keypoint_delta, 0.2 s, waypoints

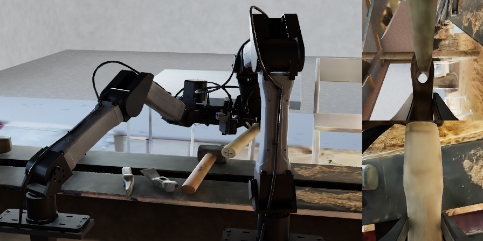R 204 396 1456, 20 81 55, 93 1 -36, 28. L 210 401 1582, 99 6 -8, -6 100 -1, 16. Camera 532, 0 25 97, 100 0 0

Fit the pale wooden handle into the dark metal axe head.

R499499501526499492473498512 L501501498502483499499515499
